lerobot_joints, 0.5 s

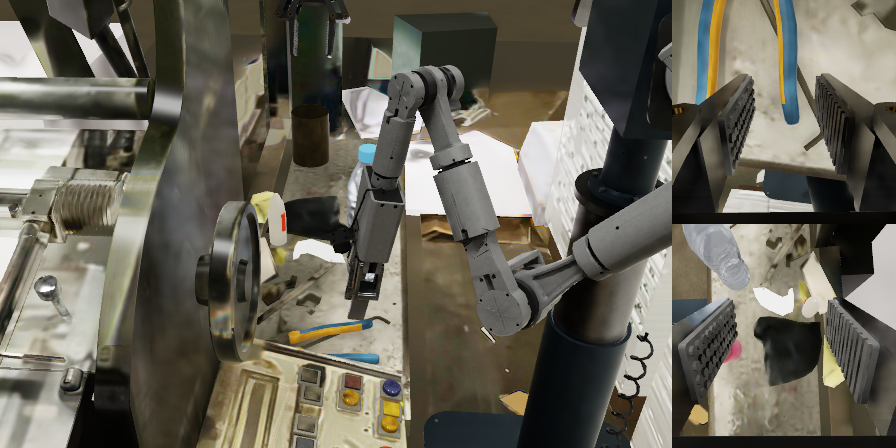R joints -19 80 85 -80 66 117 -30, 483 -55 333, 2 47 -88, 100 -5 0, 49. L joints 44 108 -76 -106 -10 136 -55, 395 257 69, 17 2 -99, 15 -99 1, 34. Camera 381 1021 699, 5 -84 -55, -100 -6 0
{"right_j1.pos": -19.3, "right_j2.pos": 80.0, "right_j3.pos": 85.0, "right_j4.pos": -80.2, "right_j5.pos": 66.3, "right_j6.pos": 117.4, "right_j7.pos": -30.4, "right_grip.pos": 61, "left_j1.pos": 43.7, "left_j2.pos": 107.8, "left_j3.pos": -76.3, "left_j4.pos": -105.9, "left_j5.pos": -9.8, "left_j6.pos": 136.1, "left_j7.pos": -54.7, "left_grip.pos": 42}

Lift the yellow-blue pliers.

{"right_j1.pos": -19.8, "right_j2.pos": 79.9, "right_j3.pos": 85.0, "right_j4.pos": -80.7, "right_j5.pos": 66.3, "right_j6.pos": 117.3, "right_j7.pos": -30.4, "right_grip.pos": 65, "left_j1.pos": 43.9, "left_j2.pos": 108.5, "left_j3.pos": -76.0, "left_j4.pos": -104.9, "left_j5.pos": -8.6, "left_j6.pos": 136.0, "left_j7.pos": -55.8, "left_grip.pos": 38}
